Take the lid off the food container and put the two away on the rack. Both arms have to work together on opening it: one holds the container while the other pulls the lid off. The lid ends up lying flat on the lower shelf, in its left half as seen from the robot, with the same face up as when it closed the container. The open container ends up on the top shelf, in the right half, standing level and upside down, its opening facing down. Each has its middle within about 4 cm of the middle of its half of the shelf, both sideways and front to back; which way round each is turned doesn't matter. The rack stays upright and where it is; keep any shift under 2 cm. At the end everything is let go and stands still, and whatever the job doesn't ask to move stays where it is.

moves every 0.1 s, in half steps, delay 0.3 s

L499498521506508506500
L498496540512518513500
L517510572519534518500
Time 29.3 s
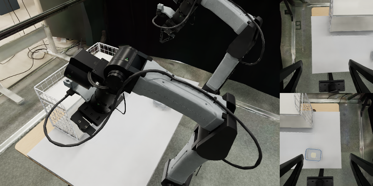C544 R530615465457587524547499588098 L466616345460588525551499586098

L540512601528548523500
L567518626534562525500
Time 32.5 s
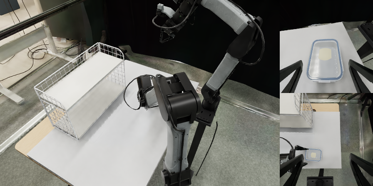C544 R530615465457587524547499588098 L529674430546551573582507443098

hold
hold
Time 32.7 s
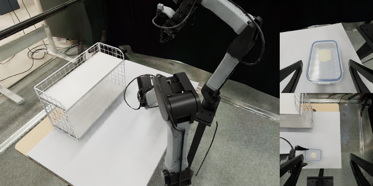C544 R530615465457587524547499588098 L529674430547550573581507442098

hold
L497504501
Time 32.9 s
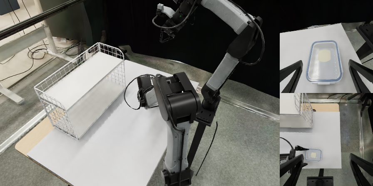C544 R530615465457587524547499588098 L529674430547550573581507442098

L497504501
L496506505
L493504508
L492506510498498499500
L489506513
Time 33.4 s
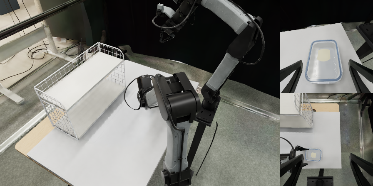C544 R530615465457587524547499588098 L529675430548550572581506442098

L489508513498498499500
L486510514498498499500
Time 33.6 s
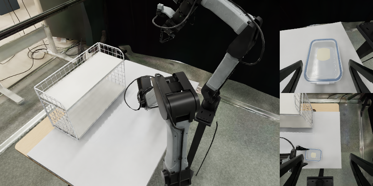C544 R530615465457587524547499588098 L529677430548551572581505442098

L486512514498496499500
L485516514496496499500
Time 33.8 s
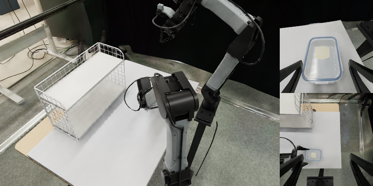C544 R530615465457587524547499588098 L529679429548552570581503442098

L487518508494496500500
L488522504490496499500
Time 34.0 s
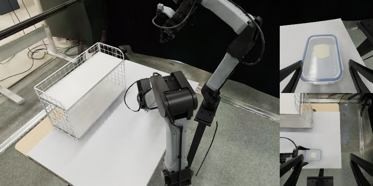C544 R530615465457587524547499588098 L529680430548552570581503442098

L488522498488496498500
L488518498488494498500
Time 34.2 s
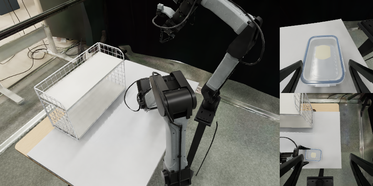C544 R530615465457587524547499588098 L529680431549551571581505441098

L488512498490494499500
L487504500492494499500
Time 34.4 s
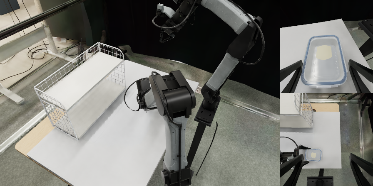C544 R530615465457587524547499588098 L529681431549551571581504441098

L487504500492494499500
L487504500492494499500
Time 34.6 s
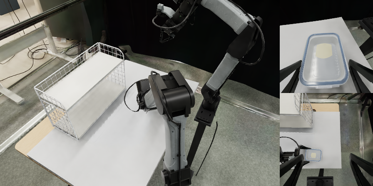C544 R530615465457587524547499588098 L529682431549552570581503441098

L489502500494494500500
L489502502494496498500
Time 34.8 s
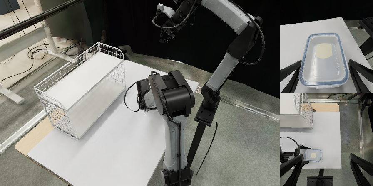C544 R530615465457587524547499588098 L529683431549552570581503441098

L490500503
L492496504
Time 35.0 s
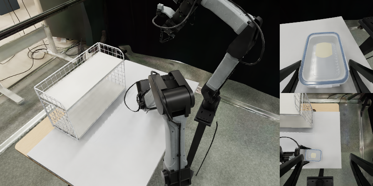C544 R530615465457587524547499588098 L529683431549553569581502441098

L497498503
hold
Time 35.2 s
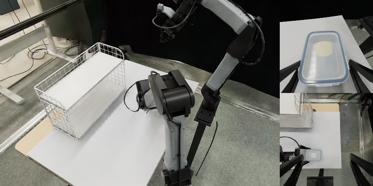C544 R530615465457587524547499588098 L528683431548554569582501442098

hold
hold
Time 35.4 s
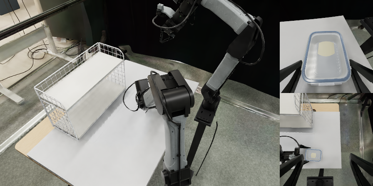C544 R530615465457587524547499588098 L528683431548554569582500443098

R478498490489502513500 L500500500502500501492
R455496482480504527500 L500500500502500501492
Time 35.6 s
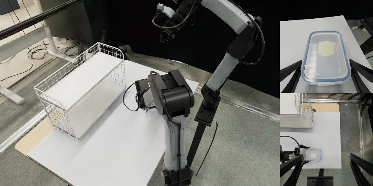C544 R530615465457587524547499588098 L528683431548554569582500443098

R425502467464504540500 L501502498500500500484
R404506455454504551500 L501506496498500499484
R386512438442504560500 L503492497497498497484
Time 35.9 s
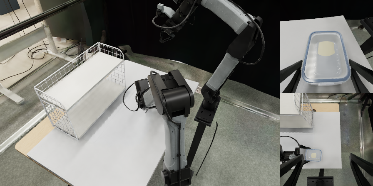C544 R529616464455587522548502588098 L528683431548554569582500443092

R375512428436502566500 L503480499498496493492
R378506418431502569500 L495446496502486482492
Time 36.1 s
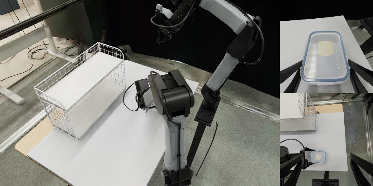C544 R522620461447584512549520585098 L528683431548554569582500443091

R382492413429500572500 L488412492506478472492
R394474415427500574500 L475386463509464458490
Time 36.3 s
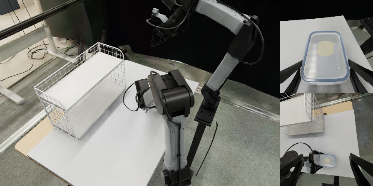C544 R516625458441581502549534580098 L528683431548554569582499443091

R406458418427500574500 L467368437514454448490
R425430431428500576500 L463372413515446440490
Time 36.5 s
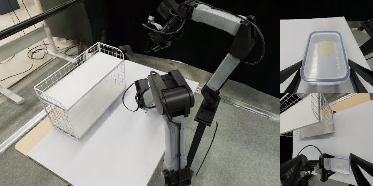C544 R509631452432572490546553571098 L527682431547554570585493448091

R439406438430500577500 L462378406517442434490
R459398443434498576500 L463388402517438430490
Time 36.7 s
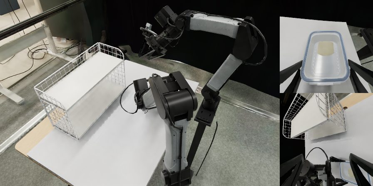C544 R502635446423560479540571558098 L523675425543550575590483460091

R473402439438496573500 L463392402515438429490
R487428436443492558500 L453384407522434432490
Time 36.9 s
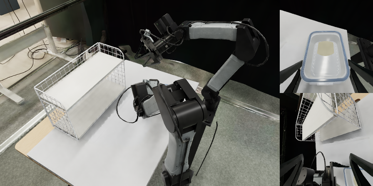C544 R498635441415545473532585541098 L519669416535545582592468478091

R494446439449492548500 L442376411527430437490
R497454450464492536500 L430372422537422443490
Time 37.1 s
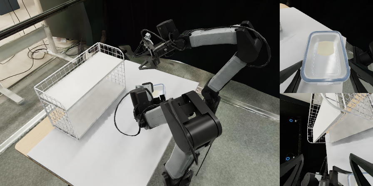C544 R496634438409528469521595524098 L516663408526539588588452495091

R496466463475492527500 L421374431543416445490
R495466479488494521500 L426398457548418443490
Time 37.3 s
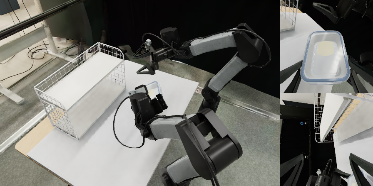C544 R495635433407516466514599509098 L511653401514529595580440507091

R498468489496496518500 L432416478553420440490
R500470494499498515500 L444444501554426439490
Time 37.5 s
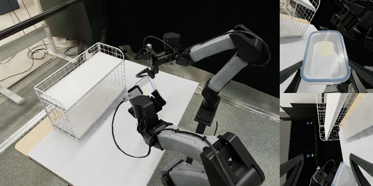C544 R495634430407509464509600501098 L506642395497518598570430515091

R500476494500498511500 L458446517560430441490
R501484492501498509500 L461440526560430445490
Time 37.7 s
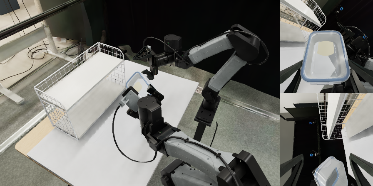C544 R494633429407505463506600498098 L501639394477513597550416523091

R501486492502498507500 L463438527559430447490
R500490494502498505500 L469426527556438456490
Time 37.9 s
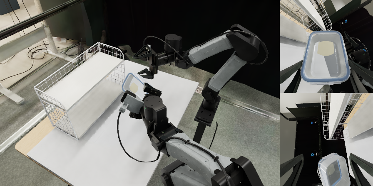C544 R494632429407504463505600498098 L501639397469512594537410523091

R501492496 L473398533561444467490
R501496498 L477386528559456479490
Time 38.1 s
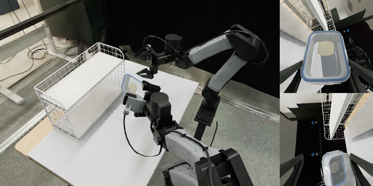C544 R494631429407502463503600498098 L500644401458516589520406527091

L484396520552468487490
L487414502543478494490
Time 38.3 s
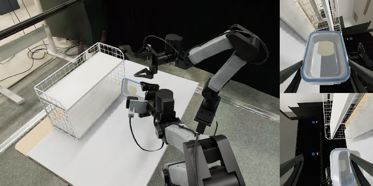C544 R494631429407502462502600499098 L500644404449517584507403524091

L489426496534486499490
L494432494529490502490
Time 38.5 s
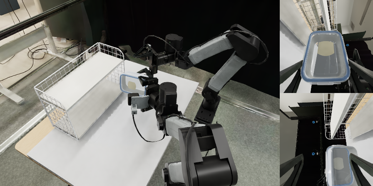C544 R494631429407501462502600499098 L499640408442513580501401516091

L497434497528494504490
L499434497527494503490
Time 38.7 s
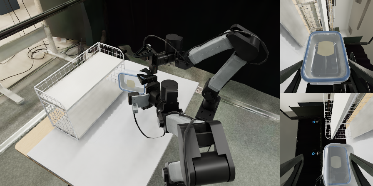C544 R494631429407501462502600499098 L498639407440512579499401514091

L501434498527496503490
L501438498524498504490
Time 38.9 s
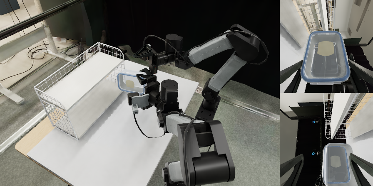C544 R494631429407501462502600499098 L498639407439512578499401514091

L501448498522498504490
L501460496516500504490
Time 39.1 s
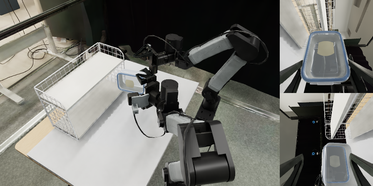C544 R494631429407501462502600499098 L497637407438510578499401512091

L501472496512500502490
L503484499506500502490
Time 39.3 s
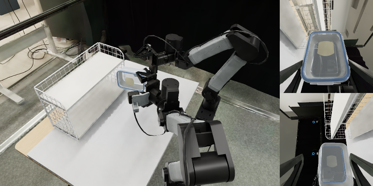C544 R494631429407501462502600499098 L497634408437506578499400507091

L502494501
L502504501
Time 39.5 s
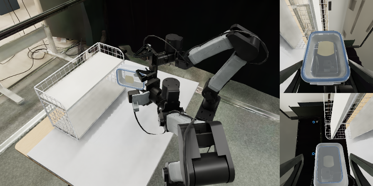C544 R494631429407501462502600499098 L497632407437502578500400503091

L500506500
L500506500
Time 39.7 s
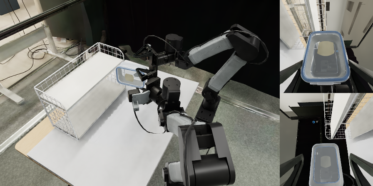C544 R494631429407501462502600499098 L497630407437501578500400501091

L500506500
L500506500
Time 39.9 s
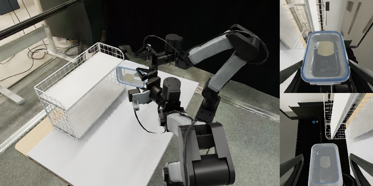C544 R494631429407501462502600499098 L498630407437501578500400501091

L500506500
L500506500
L500506500
L500506500
R499498496500498500500 L500506500
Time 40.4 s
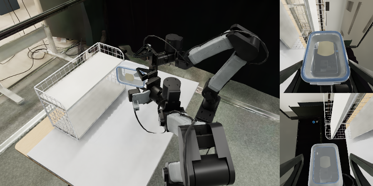C544 R494631429407501462502600499098 L498630407437501578501400501091

R501498492 L500506500
R499496480501494503500 L500506500
R498494470501490503500 L500506500
R499496461502488501500 L500506500
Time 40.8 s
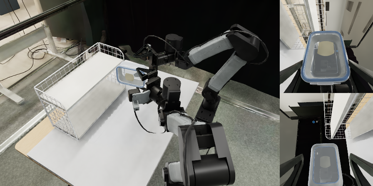C544 R494631428408501462502600499098 L498630407437501578501400501091

R498496457501486503500 L500506500
R501496456499486502500 L500504500
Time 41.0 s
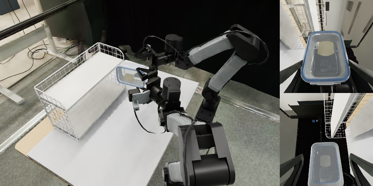C544 R494630426409501459502600499098 L498630407437501578501400501091

R501496456500486500500
R501496467500488500500
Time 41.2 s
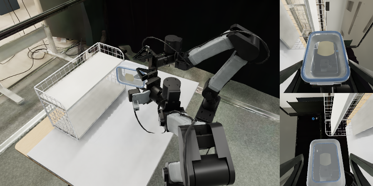C544 R494630422410501456502600499098 L498630407437501578501400502091

R500496477499492502500
R500496489
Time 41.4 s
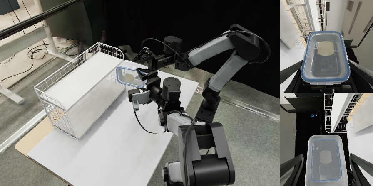C544 R494630418412501452502600499098 L498631407437501578501400502091

R500496494
hold
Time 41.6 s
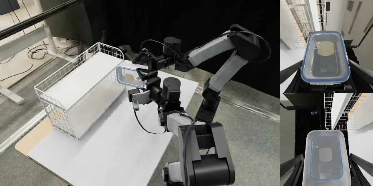C544 R494630416413501450502600499098 L498631407437501578501400502091

hold
hold
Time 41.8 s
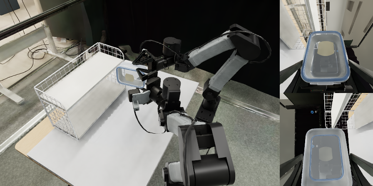C544 R494630415414501449502600499098 L498631407437501578501400502091

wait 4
R500498500500500500492
R500498500500500500492
R500498500500500500484
R500498500500500500484
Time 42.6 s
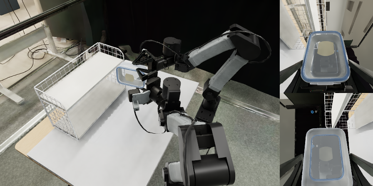C544 R494630415414501449501600500095 L498631407437501578501400502091

R500498500500500500484
R500498500500500500484
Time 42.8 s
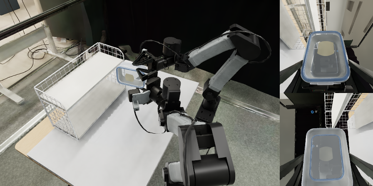C544 R494630415414501449501600499086 L498631407437501578501400502091

R500498500500500500492
R500498500500500500492
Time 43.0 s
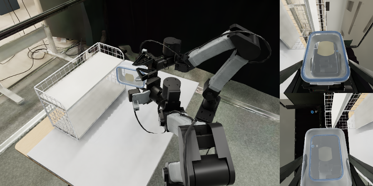C544 R494630415414501449501600499082 L498630407437501578501400502091

R500498500500500500492 L500514500494502500490
L500522500487502500490
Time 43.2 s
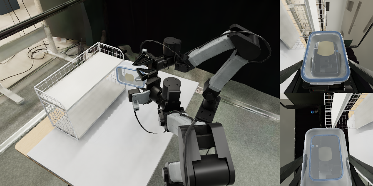C544 R494630415414501449501600499082 L498630407437501578501400502091

L499536496473502503490
L503550492459502507490
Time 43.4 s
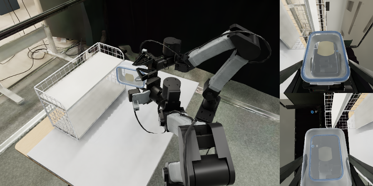C544 R494630415414501449501600499082 L498630407437501578501400502091

L500544483449504512490
L497538478439504516490
L496530471438506520490
